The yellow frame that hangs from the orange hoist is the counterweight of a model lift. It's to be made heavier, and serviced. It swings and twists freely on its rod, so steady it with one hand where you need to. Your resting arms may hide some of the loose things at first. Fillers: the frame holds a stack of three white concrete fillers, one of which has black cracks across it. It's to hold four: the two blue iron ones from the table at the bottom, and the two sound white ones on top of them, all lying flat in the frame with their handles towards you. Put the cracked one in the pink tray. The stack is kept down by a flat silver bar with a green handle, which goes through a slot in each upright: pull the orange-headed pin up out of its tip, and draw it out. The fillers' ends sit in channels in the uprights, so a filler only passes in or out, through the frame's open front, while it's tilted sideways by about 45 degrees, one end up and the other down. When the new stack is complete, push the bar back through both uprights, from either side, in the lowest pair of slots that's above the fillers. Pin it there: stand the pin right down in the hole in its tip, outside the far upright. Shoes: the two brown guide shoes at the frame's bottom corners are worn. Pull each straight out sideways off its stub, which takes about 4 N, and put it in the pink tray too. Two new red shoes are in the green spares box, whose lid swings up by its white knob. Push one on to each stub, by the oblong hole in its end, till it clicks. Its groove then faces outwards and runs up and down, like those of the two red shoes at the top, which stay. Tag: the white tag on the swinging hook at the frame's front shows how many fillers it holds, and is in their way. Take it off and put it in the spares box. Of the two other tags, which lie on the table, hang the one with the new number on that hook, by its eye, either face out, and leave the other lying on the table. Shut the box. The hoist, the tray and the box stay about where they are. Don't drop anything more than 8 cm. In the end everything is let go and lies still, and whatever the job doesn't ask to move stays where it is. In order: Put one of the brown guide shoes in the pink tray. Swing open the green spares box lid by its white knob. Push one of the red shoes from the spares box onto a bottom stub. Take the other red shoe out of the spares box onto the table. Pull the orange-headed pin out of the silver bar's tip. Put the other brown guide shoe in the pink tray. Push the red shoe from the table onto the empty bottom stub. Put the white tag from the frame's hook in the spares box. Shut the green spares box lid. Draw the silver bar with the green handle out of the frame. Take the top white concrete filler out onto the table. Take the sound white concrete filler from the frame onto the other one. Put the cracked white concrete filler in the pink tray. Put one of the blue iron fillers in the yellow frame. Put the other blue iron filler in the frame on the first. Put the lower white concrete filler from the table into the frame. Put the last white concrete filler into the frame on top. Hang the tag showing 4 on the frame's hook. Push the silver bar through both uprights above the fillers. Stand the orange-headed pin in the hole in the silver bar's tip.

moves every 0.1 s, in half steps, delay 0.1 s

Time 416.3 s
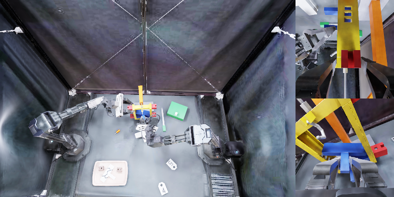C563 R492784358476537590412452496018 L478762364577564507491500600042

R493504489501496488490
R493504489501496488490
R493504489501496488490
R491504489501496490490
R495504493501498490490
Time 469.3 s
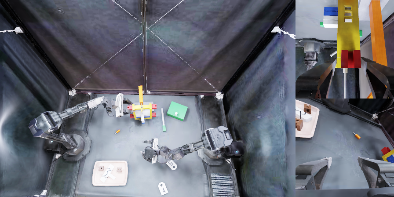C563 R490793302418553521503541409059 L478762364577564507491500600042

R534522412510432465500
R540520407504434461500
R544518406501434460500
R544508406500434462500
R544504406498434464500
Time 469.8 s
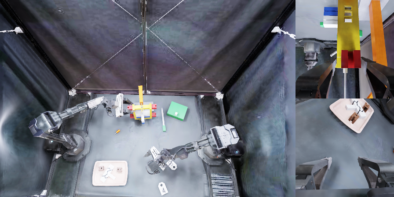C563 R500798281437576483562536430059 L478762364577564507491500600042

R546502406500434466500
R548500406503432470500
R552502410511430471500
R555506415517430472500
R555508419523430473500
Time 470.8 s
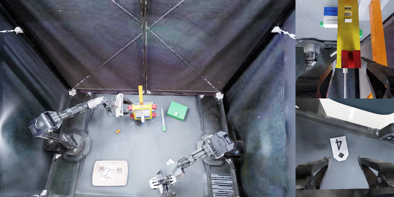C563 R524798248503598480596503529059 L478762364577564507491500600042

R523502471513478490500
R509502487505492493500
R502502496
R502504496
R500504496
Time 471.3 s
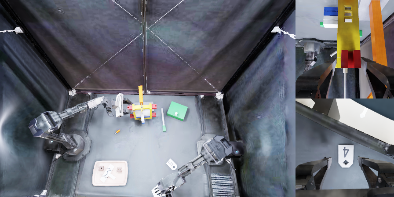C563 R527798245508599487592498539059 L478762364577564507491500600042

R499504494
R500504496
R500504496
R500502496
R500502496
R500502496
R500502496
R502502498
R500502500
hold
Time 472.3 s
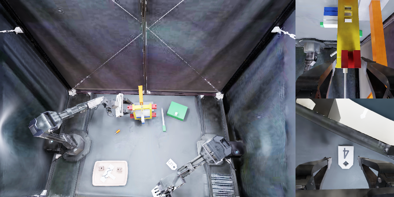C563 R527798244509599487592497539059 L478762364577564507491500600042

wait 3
R504504500
R508508501498502498500
R508526503
R509542505
R509540507
R507536505
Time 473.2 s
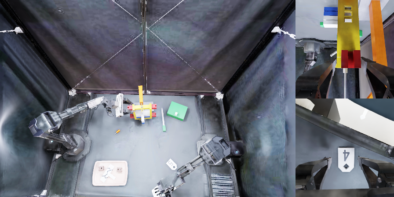C563 R527802244509598485593497538059 L478762364577564507491500600042

R507532505
R507530505
R507524505
R507524505
R507522505
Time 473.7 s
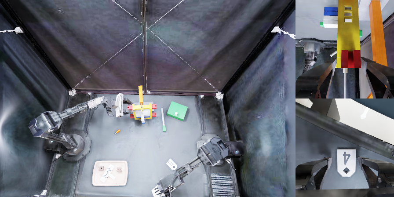C563 R527807244509598485593497538059 L478762364577564507491500600042

R507518507
R502510504
R496506504502498502500
R498504502
R498504504
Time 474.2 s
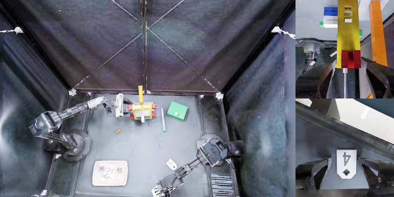C563 R527809244509599485593497538059 L478762364577564507491500600042

R498504504
R498504504
R498504504
R500504502
R500504502
R500504502
R500504502502500500494
R500504502502500500494
R500504502502500500489
R502502502502500498489
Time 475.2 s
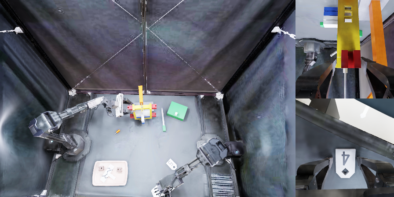C563 R526809244508599486592498538052 L478762364577564507491500600042

R502502502500500498489
R504502502500500498489
R504504502500500498489
R504504502502500500494
R504504502502500500494
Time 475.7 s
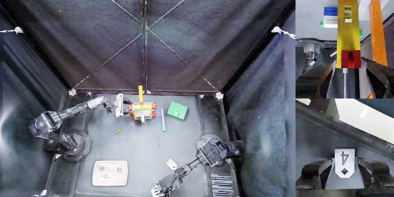C563 R526809244508599486592498538043 L478762364577564507491500600042

R504504502502500498494
R506504501502500498504
R504504502
R504502502
R504504502
R504502502
R504502502
R504504502
R504502502
R504502502
R504502502
R504502502
R504504502
R504502502
R504504502
R504502502
R504504502
R504502502
R504502502
R504502502
R504504502
R504504502
R504502502
R504502502
R504502502
R504480502
R504456502
R498434514506500501500
R487414526511500507500
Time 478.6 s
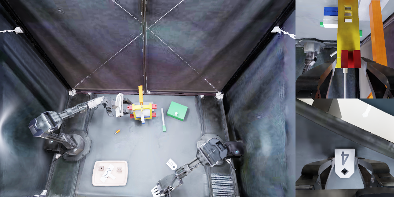C563 R527807245511599488592495539043 L478762364577564507491500600042

R471418564527502509500
R461428597542502511500
R454440622552504512500
R450446628556506514500
R450450628558508514500
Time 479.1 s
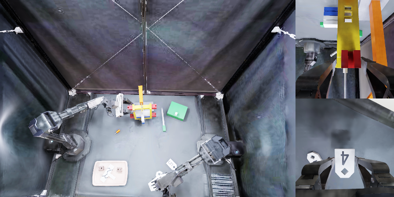C563 R520793265505598520593488535043 L478762364577564507491500600042

R450456630558510515500
R453462632560510513500
R453464632562512513500
R453464634562512513500
R453464632562512515500
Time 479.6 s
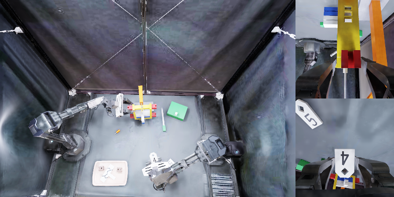C563 R510787290500582557596485522043 L478762364577564507491500600042

R453464632562510515500
R453462632562510515500
R455458632562508517500
R457458632560506517500
R459458632558504517500
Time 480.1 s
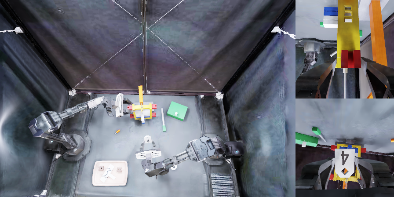C563 R500781318498549587599490508043 L478762364577564507491500600042

R461458631556504516500
R471466616546502511500
R477472599533500508500
R484476574519498506500
R488482556508496503500
